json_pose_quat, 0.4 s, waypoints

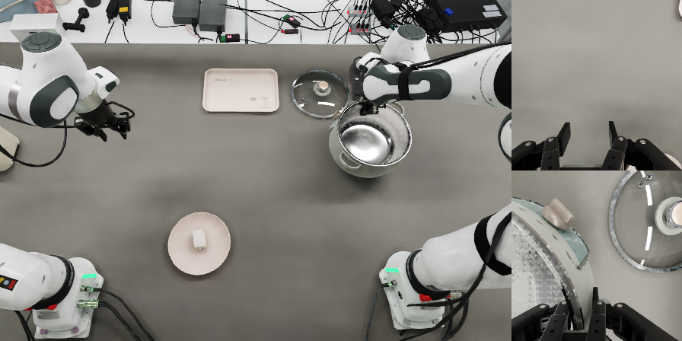R 550 -433 132, 2 -1 -100, 100 -4 2, 22. L 383 374 242, -1 0 -100, 12 -99 0, 54. Camera -77 -10 1032, 40 -3 -92, -2 -100 3
{"right": {"position": [0.550, -0.433, 0.132], "rotation": [0.012, 0.722, 0.692, 0.004], "gripper": 0.022}, "left": {"position": [0.383, 0.374, 0.242], "rotation": [0.001, -0.998, -0.059, 0.005], "gripper": 0.054}}

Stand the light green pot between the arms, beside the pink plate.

{"right": {"position": [0.547, -0.432, 0.131], "rotation": [-0.001, 0.719, 0.695, -0.002], "gripper": 0.000}, "left": {"position": [0.380, 0.373, 0.244], "rotation": [0.000, -0.998, -0.062, 0.002]}}
